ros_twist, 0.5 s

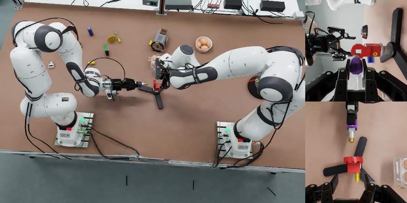R 259 -23 151, -5 31 -95, 100 8 -2, 60. L 245 115 141, 8 -100 0, -1 0 -100, 26. Camera -302 10 1276, 36 1 -93, 6 -100 1

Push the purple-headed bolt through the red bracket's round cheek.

right_twist: {linear: {x: -0.001, y: 0.015, z: -0.054}, angular: {x: -0.03, y: -0.01, z: 0.01}}
right_gripper: {position: 0.060}
left_twist: {linear: {x: 0.004, y: -0.021, z: 0.000}, angular: {x: 0.01, y: 0.01, z: 0.00}}
left_gripper: {position: 0.000}
